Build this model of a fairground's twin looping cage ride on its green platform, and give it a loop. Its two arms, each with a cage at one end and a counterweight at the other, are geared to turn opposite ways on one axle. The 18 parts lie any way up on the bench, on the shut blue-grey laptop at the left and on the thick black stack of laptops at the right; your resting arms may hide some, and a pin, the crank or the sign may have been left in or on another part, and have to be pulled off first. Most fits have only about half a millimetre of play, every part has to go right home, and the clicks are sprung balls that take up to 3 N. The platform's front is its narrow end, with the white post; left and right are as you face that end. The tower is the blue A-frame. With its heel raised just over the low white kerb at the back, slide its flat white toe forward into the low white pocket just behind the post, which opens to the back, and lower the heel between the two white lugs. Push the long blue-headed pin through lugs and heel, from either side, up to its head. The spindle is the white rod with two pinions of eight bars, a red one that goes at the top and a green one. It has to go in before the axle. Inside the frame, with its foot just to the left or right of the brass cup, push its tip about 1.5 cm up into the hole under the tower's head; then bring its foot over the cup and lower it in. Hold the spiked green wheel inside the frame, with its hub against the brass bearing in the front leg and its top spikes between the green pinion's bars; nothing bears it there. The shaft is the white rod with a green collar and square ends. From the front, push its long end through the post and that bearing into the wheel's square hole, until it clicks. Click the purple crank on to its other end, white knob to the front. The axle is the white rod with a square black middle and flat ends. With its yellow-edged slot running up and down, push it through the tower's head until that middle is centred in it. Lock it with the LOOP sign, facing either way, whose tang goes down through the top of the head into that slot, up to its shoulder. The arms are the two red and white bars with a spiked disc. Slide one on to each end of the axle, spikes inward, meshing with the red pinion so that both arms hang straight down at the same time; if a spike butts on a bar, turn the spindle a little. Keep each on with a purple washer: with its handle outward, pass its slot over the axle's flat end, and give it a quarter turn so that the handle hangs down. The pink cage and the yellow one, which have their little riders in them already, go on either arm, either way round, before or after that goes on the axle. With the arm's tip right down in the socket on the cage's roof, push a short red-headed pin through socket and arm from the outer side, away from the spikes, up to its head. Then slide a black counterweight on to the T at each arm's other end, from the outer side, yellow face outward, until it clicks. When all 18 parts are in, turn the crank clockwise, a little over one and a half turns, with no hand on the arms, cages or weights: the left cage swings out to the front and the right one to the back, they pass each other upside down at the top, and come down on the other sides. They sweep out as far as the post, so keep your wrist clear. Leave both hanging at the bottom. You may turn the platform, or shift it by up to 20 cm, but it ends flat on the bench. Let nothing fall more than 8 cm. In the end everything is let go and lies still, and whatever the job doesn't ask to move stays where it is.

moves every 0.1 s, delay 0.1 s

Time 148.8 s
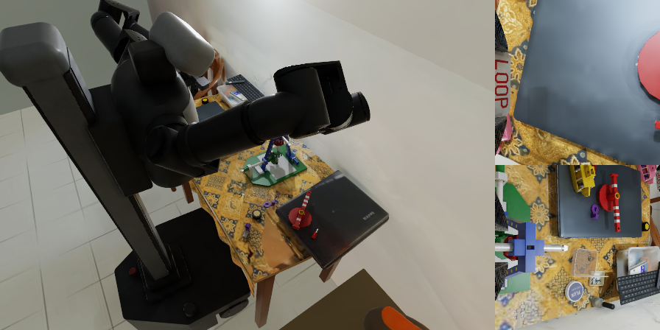C548 R538674454464571561586500551029e523580355 L421711546481597517430499428060e365609529

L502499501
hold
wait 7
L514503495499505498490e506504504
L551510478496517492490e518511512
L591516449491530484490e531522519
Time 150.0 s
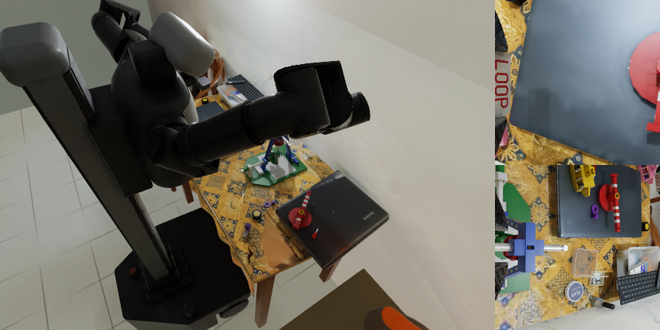C548 R538674454464571561586500551029e523580355 L430712543488598517423502436060e369612531

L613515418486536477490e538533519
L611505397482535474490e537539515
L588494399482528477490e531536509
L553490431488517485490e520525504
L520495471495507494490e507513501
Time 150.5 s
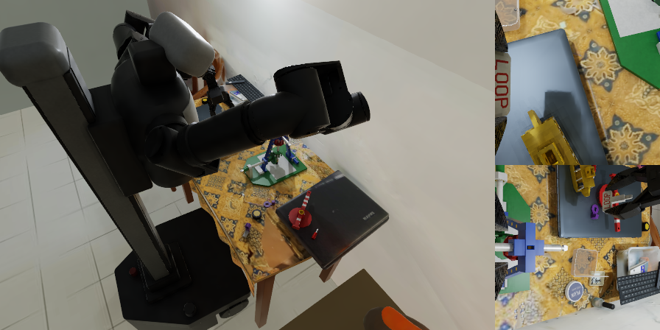C548 R538674454464571561586500551029e523580355 L475714504527596490406524477060e383624537

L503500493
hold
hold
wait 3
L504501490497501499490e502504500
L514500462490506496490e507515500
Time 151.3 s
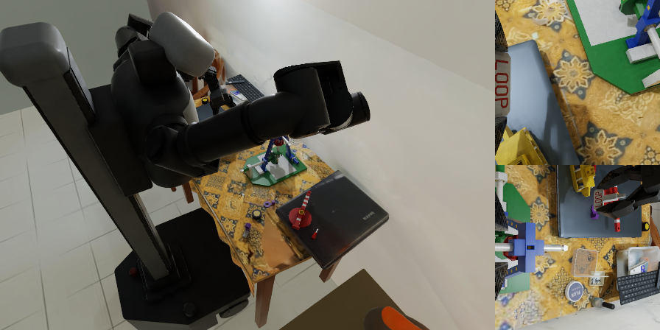C548 R538674454464571561586500551029e523580355 L479713498530594485406527480060e385630537

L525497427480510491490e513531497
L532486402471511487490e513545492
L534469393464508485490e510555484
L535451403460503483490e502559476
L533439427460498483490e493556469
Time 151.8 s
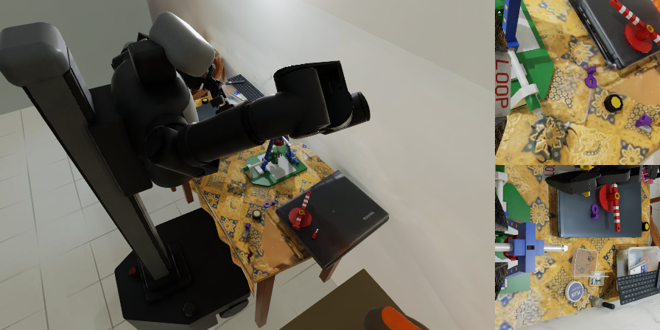C548 R538674454464571561586500551029e523580355 L494701452544563436411539477060e388648532

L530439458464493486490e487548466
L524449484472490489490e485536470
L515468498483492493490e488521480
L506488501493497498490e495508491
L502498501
